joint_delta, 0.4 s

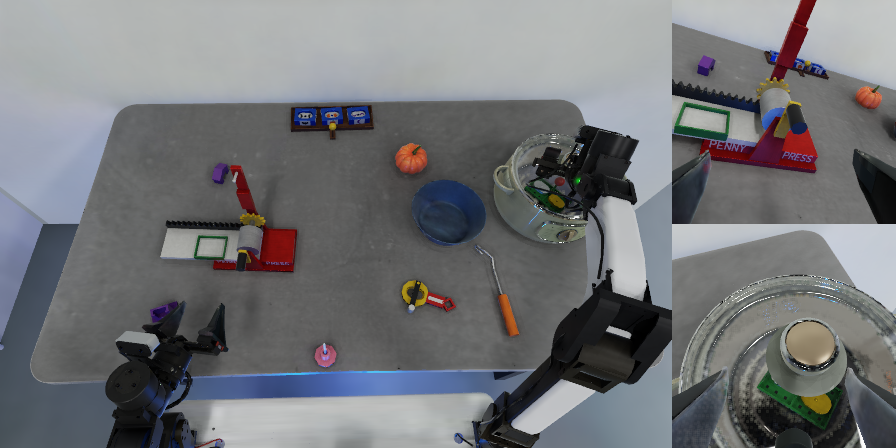R joints -21 104 92 -26 -1 1, 496 -500 211, 70 -29 -66, -38 -93 0, 71. L joints -1 -1 8 -19 15 -18, 223 247 163, 93 -29 -23, -19 -91 37, 88. Camera -2 3 914, 47 -1 -88, -3 -100 0

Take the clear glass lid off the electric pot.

R488510515501501498499
